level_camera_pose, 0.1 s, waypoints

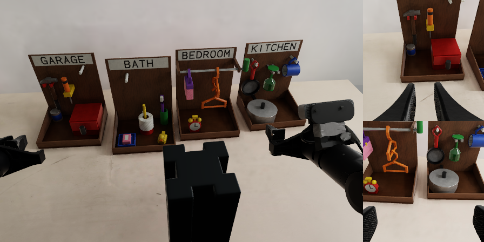R 237 388 426, -15 34 93, 99 0 16, 96. L -336 390 387, -6 34 94, 100 0 7, 19. Camera 579, 0 65 76, 100 0 0
R559597357485534593599500516096 L416597347494534594600500507019

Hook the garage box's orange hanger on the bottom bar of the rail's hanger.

done
